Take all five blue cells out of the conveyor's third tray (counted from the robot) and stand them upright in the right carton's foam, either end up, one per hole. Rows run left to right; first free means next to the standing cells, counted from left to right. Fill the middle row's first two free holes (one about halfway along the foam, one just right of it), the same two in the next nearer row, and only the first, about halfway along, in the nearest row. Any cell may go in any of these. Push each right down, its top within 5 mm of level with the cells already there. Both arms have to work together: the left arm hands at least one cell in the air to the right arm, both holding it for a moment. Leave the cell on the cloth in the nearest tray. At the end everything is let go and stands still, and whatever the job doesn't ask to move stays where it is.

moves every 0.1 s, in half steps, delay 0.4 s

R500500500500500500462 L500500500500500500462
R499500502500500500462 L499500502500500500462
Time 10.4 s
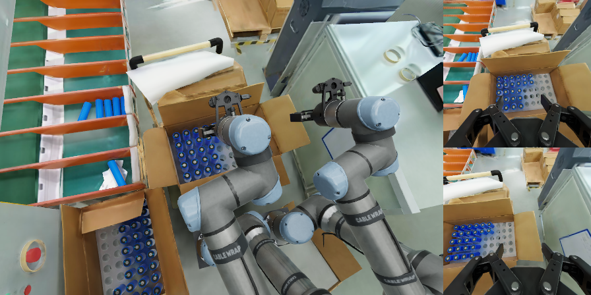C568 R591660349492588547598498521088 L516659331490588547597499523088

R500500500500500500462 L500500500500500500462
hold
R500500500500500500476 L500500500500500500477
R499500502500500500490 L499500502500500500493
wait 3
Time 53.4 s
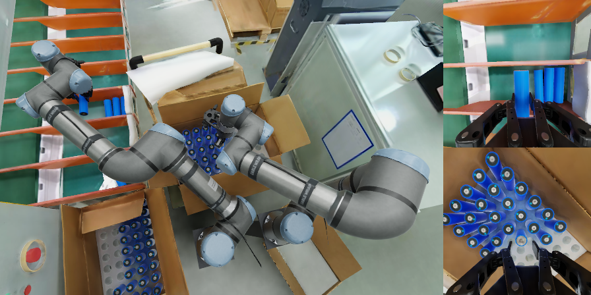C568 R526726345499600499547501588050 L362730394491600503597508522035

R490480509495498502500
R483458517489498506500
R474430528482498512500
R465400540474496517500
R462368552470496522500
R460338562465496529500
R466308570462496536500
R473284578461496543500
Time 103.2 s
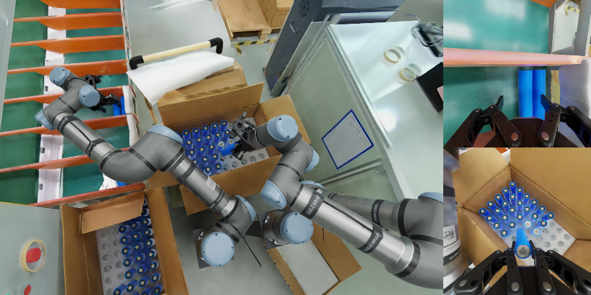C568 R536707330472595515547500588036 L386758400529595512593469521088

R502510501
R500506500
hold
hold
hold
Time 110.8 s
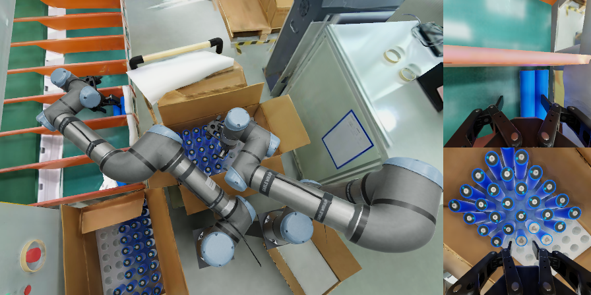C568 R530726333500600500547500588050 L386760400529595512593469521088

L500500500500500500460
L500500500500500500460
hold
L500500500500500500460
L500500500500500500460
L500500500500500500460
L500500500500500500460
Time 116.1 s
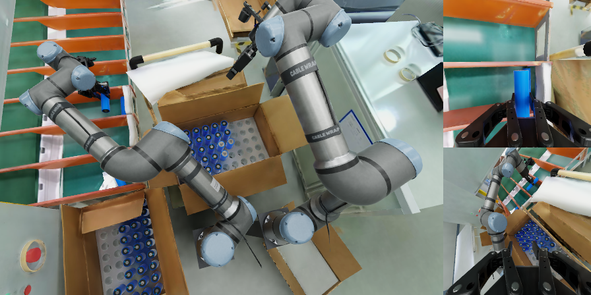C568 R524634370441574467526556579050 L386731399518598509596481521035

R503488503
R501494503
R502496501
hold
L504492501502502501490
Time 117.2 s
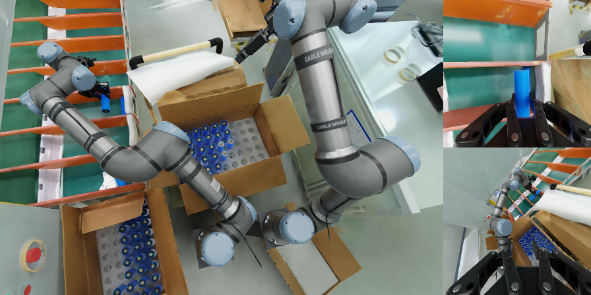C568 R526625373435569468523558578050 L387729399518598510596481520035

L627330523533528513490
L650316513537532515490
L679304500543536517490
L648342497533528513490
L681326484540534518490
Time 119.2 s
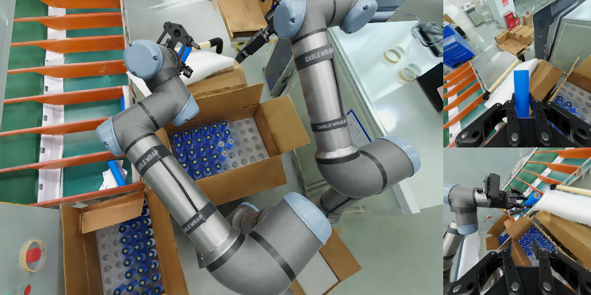C568 R526625373435569468523558578050 L486645383515572568585526454035

L571494457513512510490
L540496475509508506490
L522498487505504504490
L511498494
L505498498
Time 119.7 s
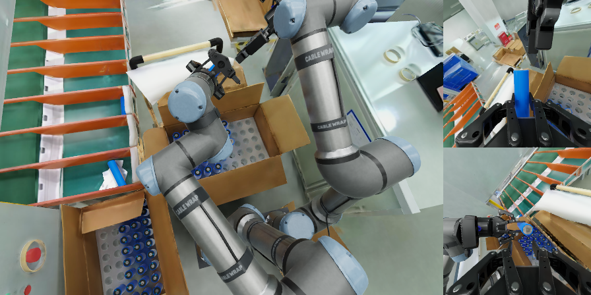C568 R526625373435569468523558578050 L510642370519562576574542447035

hold
hold
hold
R482520497497498503500
R450558491490494509500
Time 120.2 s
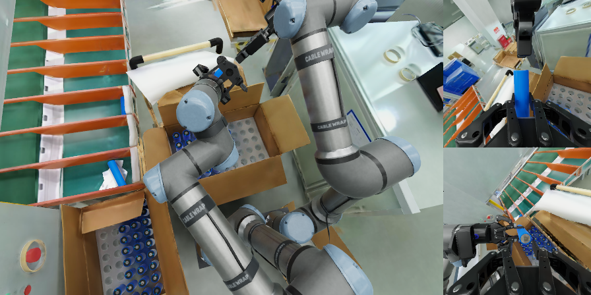C568 R526625373435569468523558578050 L512641368520561577572544447035

R435576485487492512500
R443568486487492510500
R460548488491494507500
R477528493494496504500
R487514495
R494506498
R496504500
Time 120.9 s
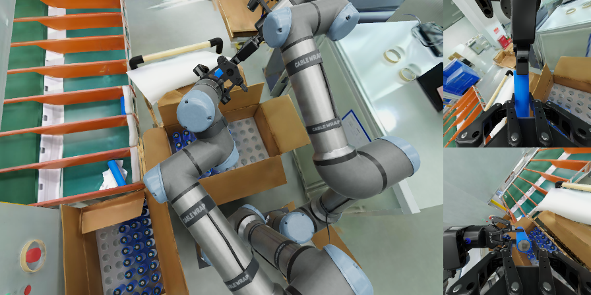C568 R520633371433565463518563576050 L512641368520561577572544447035

hold
R497502501500500500460
R497502501500500500460
R497502501500500500460
hold
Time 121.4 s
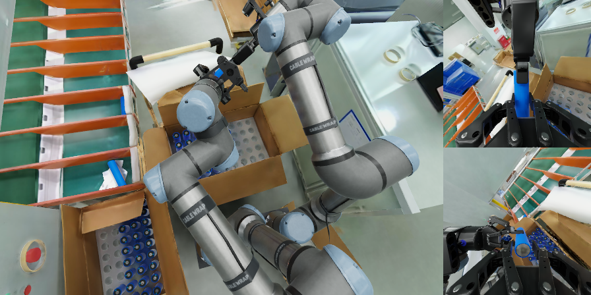C568 R518634371433564461517564575050 L512641368520561577572544447035

R500502500500500500463
R500502500500500500465
R500502500500500500465
R500500500500500500465
hold
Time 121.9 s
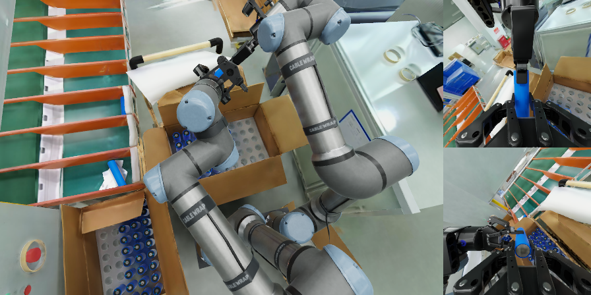C568 R518634371433564461517564575035 L512641368520561577572544447035

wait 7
L500500500501500498527
L500500500501500498527
L497492490500500500527
L495486481500500500527
L492480471498500499521
L490474466498500499505
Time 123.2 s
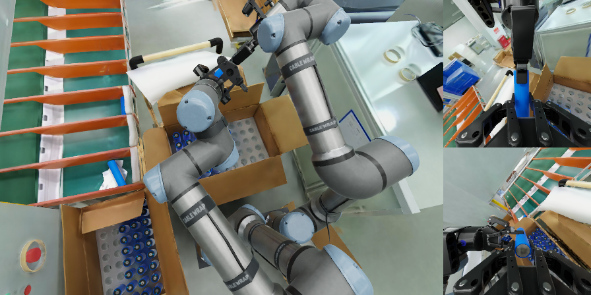C568 R518634371433564462517564575035 L512641368520560577572544447035

L489472463
L488472461
L488472461
L490476466
L493482475
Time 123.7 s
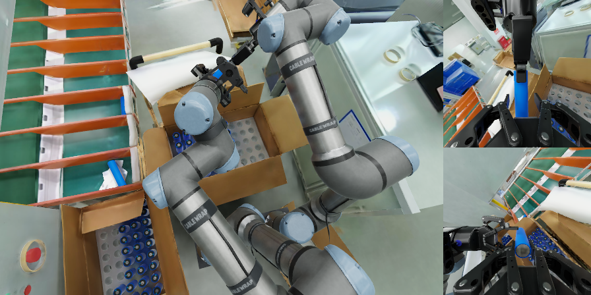C568 R518634371433564461517564575035 L512638365521560577572543447062

L495490485
L497494492
L498498495
L497500497
hold
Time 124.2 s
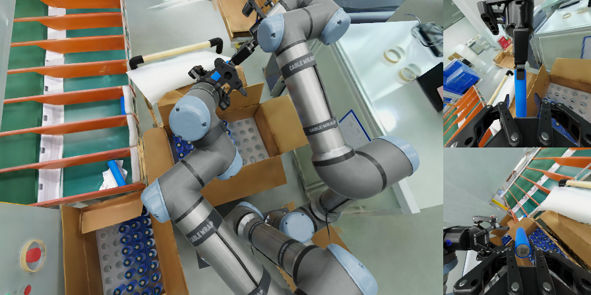C568 R518634371433564461517564575035 L511635360521560577573543446063

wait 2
L492502503498498499500
L475502514494494498500
L446506532488490491500
L412514553480484486500
L373524574474478479500
L338538593465472473500
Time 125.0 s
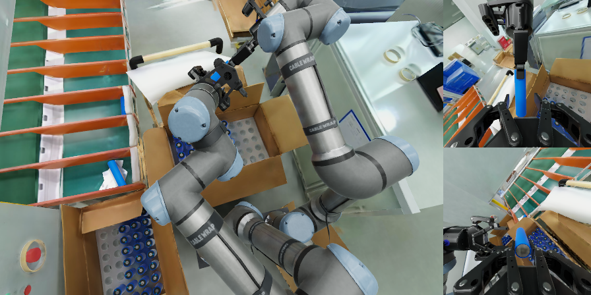C568 R518634371433564461517564575035 L510634360521561577573543447063

L304558607459468467500
L274582619453462462500
L318572593462470470500
L302596596459466468500
L287622596455464467500
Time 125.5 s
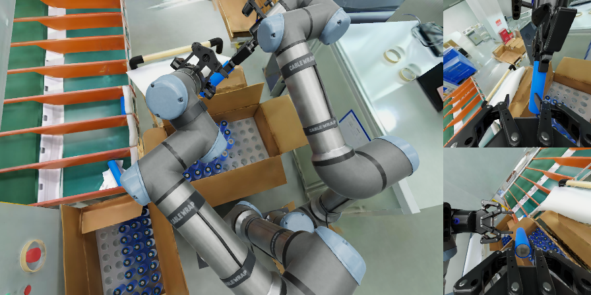C568 R518634371433564461517564575035 L493637370519568571582529450063

L328604576463472474500
L305636577456468470500
L291668576452464468500
L331642557461470474500
L314674555455466471500
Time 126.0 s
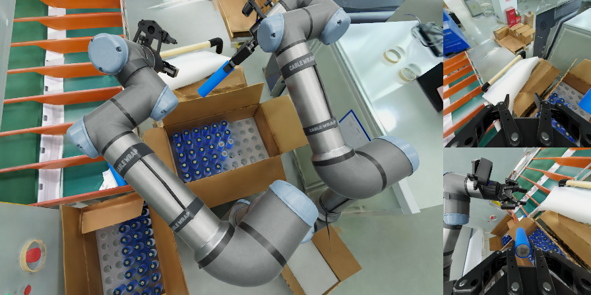C568 R518634371433564461517564575035 L463650385521579558592504462063

L308704548452466468500
L348668534462472476500
L343698528459470473500
L344718518457470474500
L380676510465476480500
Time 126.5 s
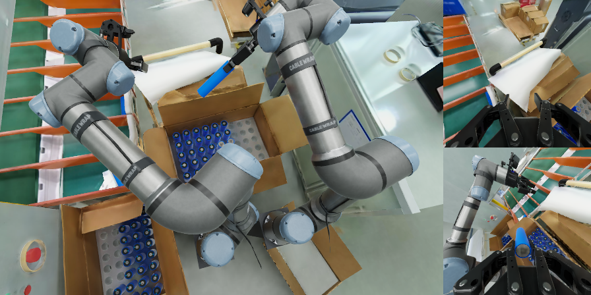C568 R518634371433564461517564575035 L435673395524587544596483479063

L380694504461474478500
L388700494461474478500
L393708487461474478500
L404702481462476481500
L424676480468480483500
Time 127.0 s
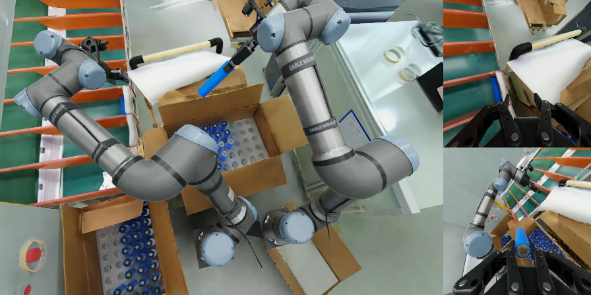C568 R518634371433564461517564575035 L413701399531591529595468498063

L445634482477486489500
L467588487484492491500
L481552493491496494500
L491530494494498498500
L495516496
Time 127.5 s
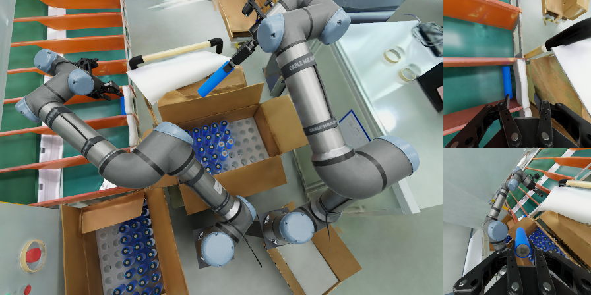C568 R518634371433564461517564575035 L398729397537591517590460516063

L499510497
L498506499
L498506499
L498506499
L500506500
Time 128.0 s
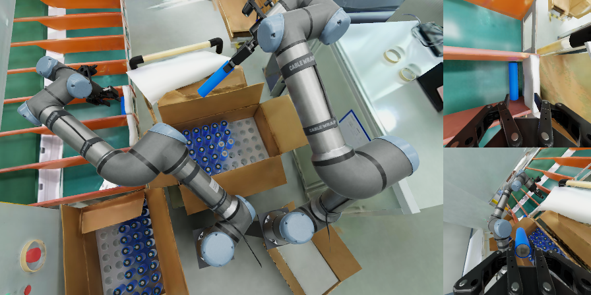C568 R518634371433564461517564575035 L396735396539591514589459519063

L500506500
L500504500
L500504500
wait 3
R501504496
R501514486502500494490
R504530467506498490490
R511548446510498480490
R516570427515496474490
R526590409521496470490
R534610397525498465490
R546628389531500461490
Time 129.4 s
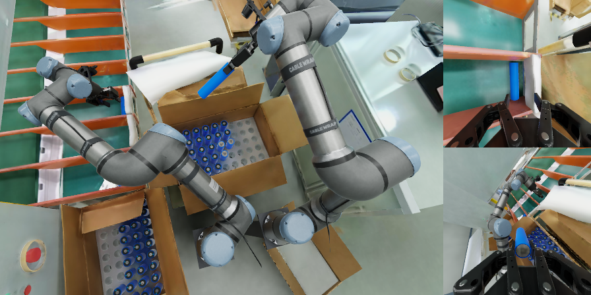C568 R519637369435566462519562576035 L396736396539591514589459520063

R558644387535502460490
R569654392538504459490
R578662397541508462490
R586666407544510466490
R591664418545512468490
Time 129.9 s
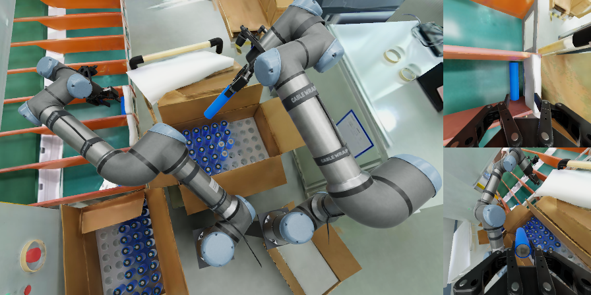C568 R523652354448580470528549583035 L396736396539591514589459520063

R593660429545514473490
R590650441543514478490
R583636454539514483490
R574618465536514486490
R562598475528512490490
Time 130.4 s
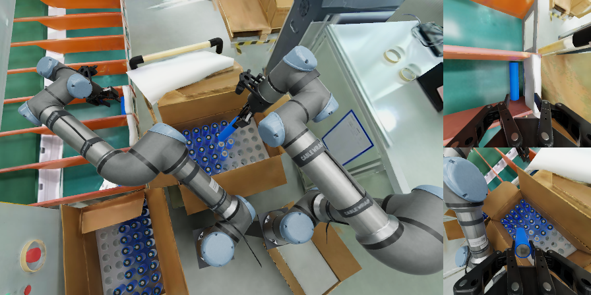C568 R535676340464593491538523589035 L396736396539591514589459520063

R545572484522510494490
R530546490514506497490
R517526494507504499490
R510512497
R504506500
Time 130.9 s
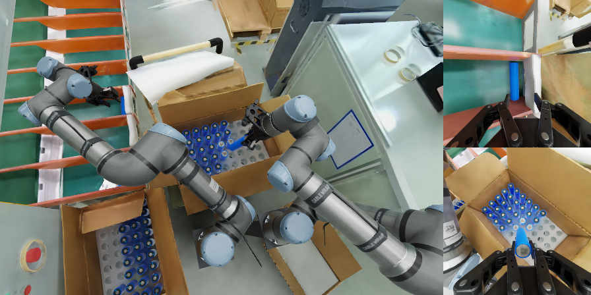C568 R547695334472595511546504589035 L396736396539591514589459520063

hold
hold
hold
L495544513
L491626538
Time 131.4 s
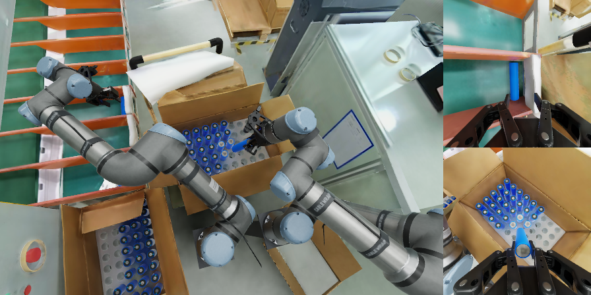C568 R549698333473595514547501588035 L396736396539591514589459520063

L491670548
L494650543
L496610531
L500564517
L501534509
L500516504
L501508503
L499506502
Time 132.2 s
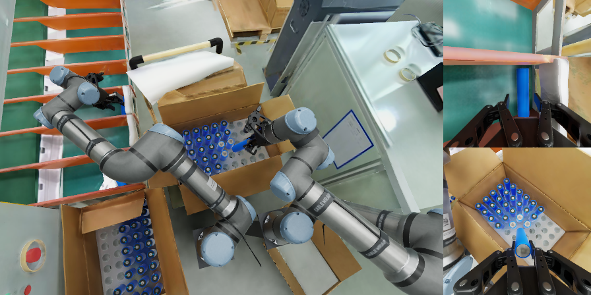C568 R549698333473595514547500588035 L395755401538591514589459520063

L499504502
hold
hold
hold
hold
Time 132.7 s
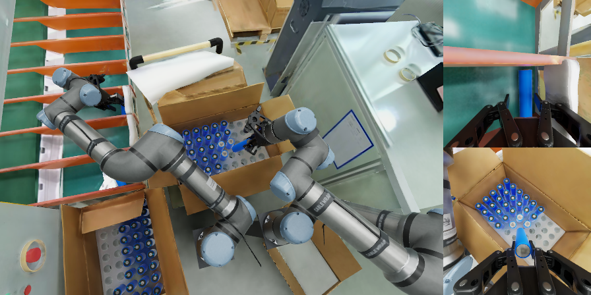C568 R549698333473595514547500588035 L395757402538591514589459520063

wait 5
L500504500
L498508499
L498510499
L500512500
L501512498
L501510498
L499506497
L494504498
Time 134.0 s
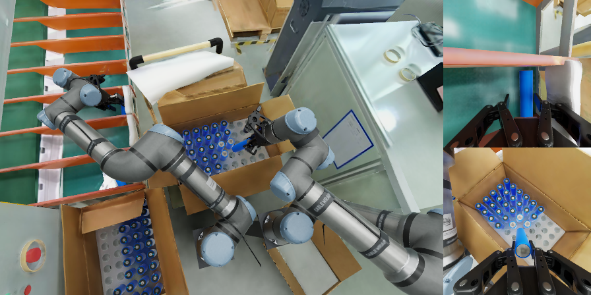C568 R549698333473595514547500588035 L395758402538591514589459520063

L493500497499500502500
L491500496
L488496497500500504500
L486496497
L484496496500500506500
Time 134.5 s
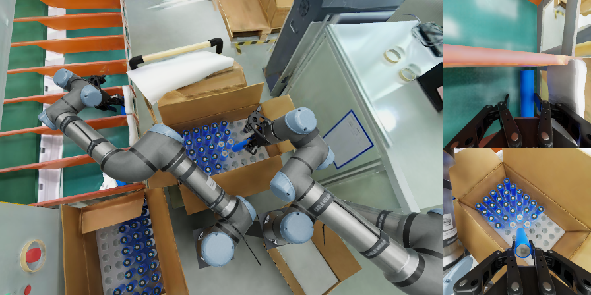C568 R549698333473595514547500588035 L395759402539591514589459520063

L484494496500500506500
L483494493499500508500
L483494493497500507500
L483494493498500506500
L483494493498500506500
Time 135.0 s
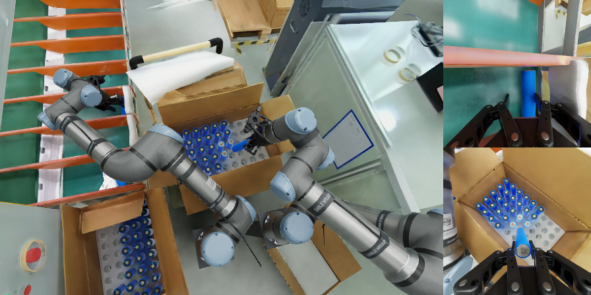C568 R549698333473595514547500588035 L393759402537592514590461520063

L481494494498500506500
L483496495500500506500
L483498495500500506500
L483498495499500508500
L483498493499500508500
